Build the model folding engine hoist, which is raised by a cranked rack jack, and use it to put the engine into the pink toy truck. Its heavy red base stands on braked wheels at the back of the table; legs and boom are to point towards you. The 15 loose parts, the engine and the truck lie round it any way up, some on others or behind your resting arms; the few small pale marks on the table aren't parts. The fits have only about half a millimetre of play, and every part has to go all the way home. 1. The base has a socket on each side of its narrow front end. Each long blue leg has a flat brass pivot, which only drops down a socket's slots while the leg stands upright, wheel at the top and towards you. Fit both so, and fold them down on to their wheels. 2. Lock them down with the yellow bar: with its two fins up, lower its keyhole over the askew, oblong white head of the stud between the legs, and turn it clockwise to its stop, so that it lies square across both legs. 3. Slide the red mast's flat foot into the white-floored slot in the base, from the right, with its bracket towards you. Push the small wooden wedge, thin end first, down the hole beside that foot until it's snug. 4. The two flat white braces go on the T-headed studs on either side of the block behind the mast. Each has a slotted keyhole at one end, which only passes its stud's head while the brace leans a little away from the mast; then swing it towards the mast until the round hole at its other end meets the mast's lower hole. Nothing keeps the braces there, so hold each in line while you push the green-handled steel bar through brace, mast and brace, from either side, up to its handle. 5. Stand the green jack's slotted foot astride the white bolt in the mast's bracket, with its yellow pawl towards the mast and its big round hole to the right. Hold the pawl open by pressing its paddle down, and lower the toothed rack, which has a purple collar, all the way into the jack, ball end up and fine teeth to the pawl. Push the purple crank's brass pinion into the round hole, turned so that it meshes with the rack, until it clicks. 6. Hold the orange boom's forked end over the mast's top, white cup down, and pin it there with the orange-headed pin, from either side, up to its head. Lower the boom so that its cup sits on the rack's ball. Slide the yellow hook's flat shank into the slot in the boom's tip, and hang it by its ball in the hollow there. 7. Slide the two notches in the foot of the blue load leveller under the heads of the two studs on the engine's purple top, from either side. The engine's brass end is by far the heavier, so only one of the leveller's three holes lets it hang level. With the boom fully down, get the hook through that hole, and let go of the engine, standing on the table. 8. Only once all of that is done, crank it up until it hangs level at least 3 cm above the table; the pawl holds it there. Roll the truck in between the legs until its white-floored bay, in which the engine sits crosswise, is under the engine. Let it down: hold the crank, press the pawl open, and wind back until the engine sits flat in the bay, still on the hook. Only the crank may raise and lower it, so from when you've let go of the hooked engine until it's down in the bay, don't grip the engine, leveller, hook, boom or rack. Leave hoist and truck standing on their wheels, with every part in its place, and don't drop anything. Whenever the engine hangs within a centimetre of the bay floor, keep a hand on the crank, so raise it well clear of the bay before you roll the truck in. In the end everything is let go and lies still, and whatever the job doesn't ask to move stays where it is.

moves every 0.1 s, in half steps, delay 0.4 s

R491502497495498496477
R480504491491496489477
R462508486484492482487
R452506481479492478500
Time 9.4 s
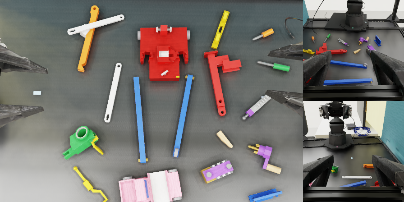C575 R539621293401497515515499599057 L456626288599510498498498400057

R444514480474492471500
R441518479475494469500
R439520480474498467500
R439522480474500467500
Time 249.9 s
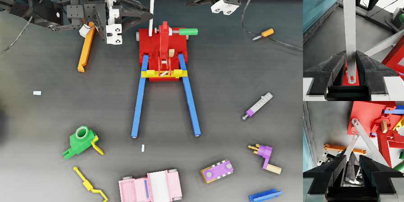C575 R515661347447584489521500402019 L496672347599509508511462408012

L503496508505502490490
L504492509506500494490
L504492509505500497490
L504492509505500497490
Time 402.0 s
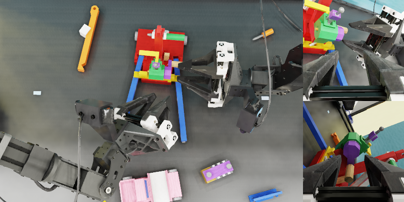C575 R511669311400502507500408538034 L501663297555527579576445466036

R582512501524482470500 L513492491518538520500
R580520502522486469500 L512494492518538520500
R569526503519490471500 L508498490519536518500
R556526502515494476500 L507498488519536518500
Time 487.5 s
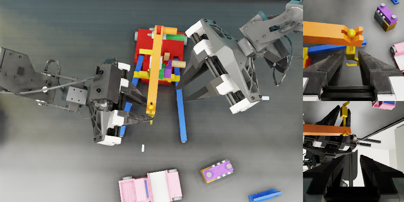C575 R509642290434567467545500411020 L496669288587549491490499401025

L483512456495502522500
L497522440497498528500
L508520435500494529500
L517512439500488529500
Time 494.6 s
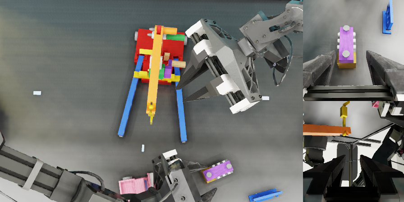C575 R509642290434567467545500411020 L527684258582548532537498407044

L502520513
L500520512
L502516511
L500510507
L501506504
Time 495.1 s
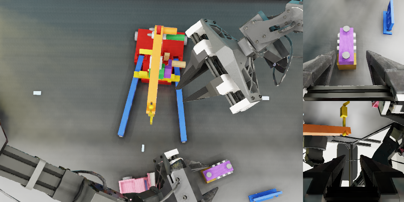C575 R509642290434567467545500411020 L527685259582548532537499407044

hold
hold
hold
hold
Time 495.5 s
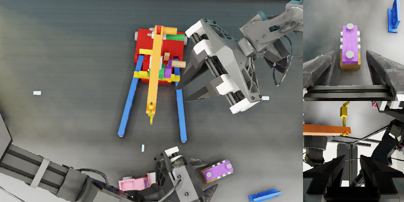C575 R509642290434567467545500411020 L527687260581549533538499407044

L500498500500500500460
L500500500500500500460
L499500498503502501470
L499500498500500500479
L499500498500500500479
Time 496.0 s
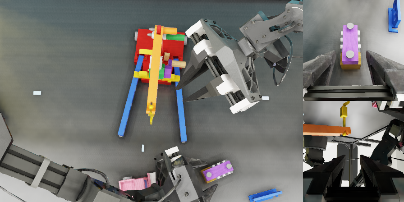C575 R509642290434567467545500411020 L527688260581549533538500407037

L499500498500500500479
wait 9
L500476500
L500458500
L488436493497508507490
L477420484496516512490
L462420475491526515490
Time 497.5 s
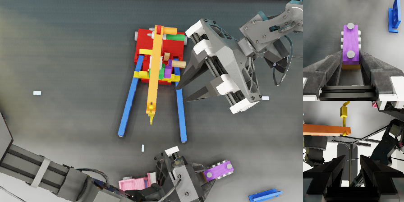C575 R509642290434567467545500411020 L527688261581549533538500407022

L452436467488532518490
L446444461487538516490
L444446462486540512490
L440446470484540508490
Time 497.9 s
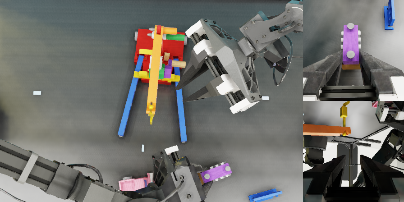C575 R509642290434567467545500411020 L524681259578555528531503405022

L436446472482542505490
L429452489482540498490
L425456506480536494490
L427472531486528490490
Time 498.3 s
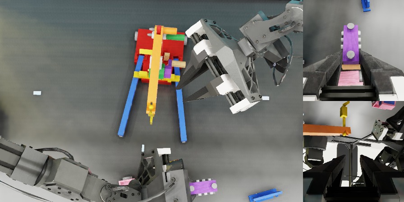C575 R509642290434567467545500411020 L515674252576565507508501400022

L434482548488522493490
L459492539493510490490
L469494530495504489490
L466500536494496487490
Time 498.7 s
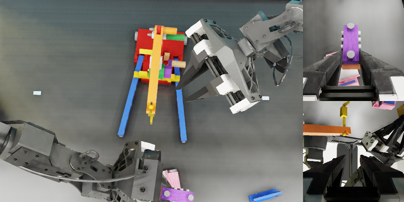C575 R509642290434567467545500411020 L503669250574565483484492402022

L458500556490490485490
L454502576492484484490
L469498566491486487490
L473498561497486488490
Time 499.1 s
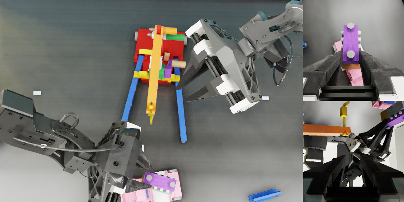C575 R509642290434567467545500411020 L495668257574563475474493404022

L468502564503488486490
L468500571505486485490
L467502574506484487490
L469502573506486487490
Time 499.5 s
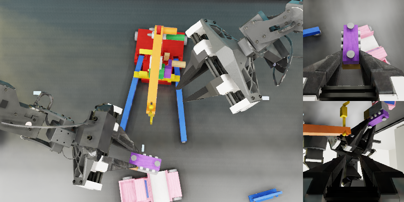C575 R509642290434567467545500411020 L488670267579558478479492403022

L475504564505488490490
L483504561503490491490
L489506553503494493490
L492510546
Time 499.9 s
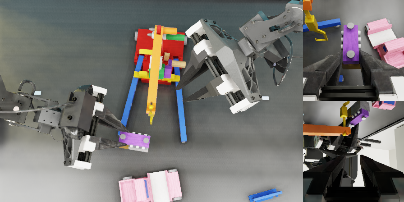C575 R509642290434567467545500411020 L483671278583553486485497401022

L498516544
L502522547
L510520541
L519514533
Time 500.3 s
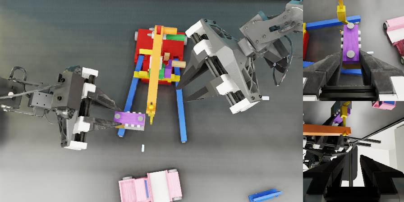C575 R509642290434567467545500411020 L481671288586550491490501401022

L529510522
L534508516
L537508509
L540506507
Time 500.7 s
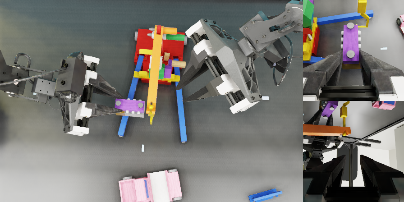C575 R509642290434567467545500411020 L481674295586551492490501401022

L540506503
L540504500
L539512494
L538518489
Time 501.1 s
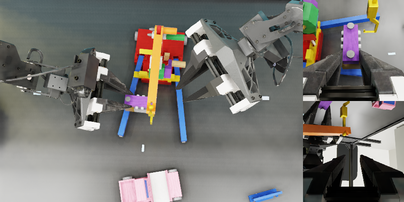C575 R509642290434567467545500411020 L486676297586551492489501401022

L528518489
L522514493
L516514495
L512512497
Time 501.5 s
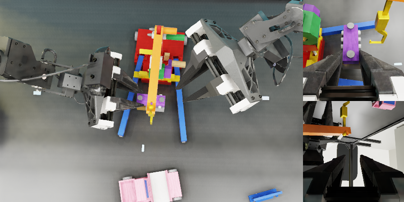C575 R509642290434567467545500411020 L492679298586551492491501400022

L511512495
L511512495
L511512495
L511508495
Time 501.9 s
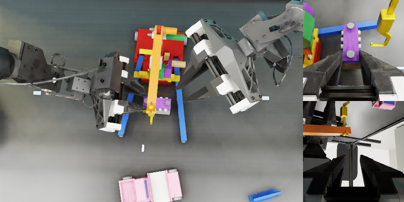C575 R509642290434567467545500411020 L495682298586551492491501400022

L509502496
L507498496
L506496494
L504496495
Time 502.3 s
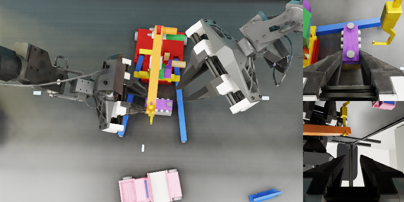C575 R509642290434567467545500411020 L496685298586551492491500400022

L501498494
L502496496
hold
hold
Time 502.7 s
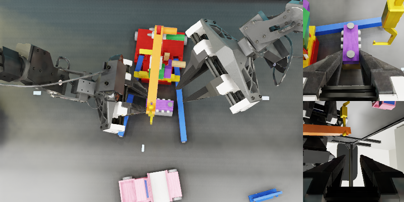C575 R509642290434567467545500411020 L496685298586550492491500400022

hold
hold
L499502498
L497502495
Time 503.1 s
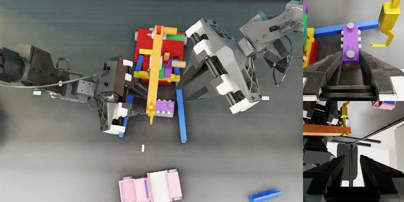C575 R509642290434567467545500411020 L497685297587549492490500400022

L498506497
L497510495
L495512496
L494512499
L494512499
L494512499
L494512499
